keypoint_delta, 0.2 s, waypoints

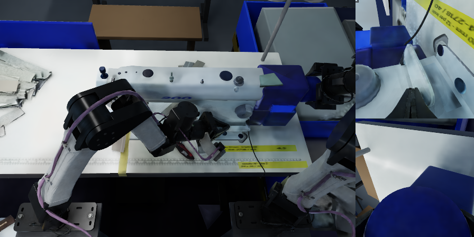R 418 598 475, -21 85 48, 1 49 -87, 76. L 176 697 396, 91 30 29, -28 96 -10, 0. Camera 758, 3 85 52, 100 -4 0

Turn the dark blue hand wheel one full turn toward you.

R503510480496448527498475573 L498502500498507497499507498
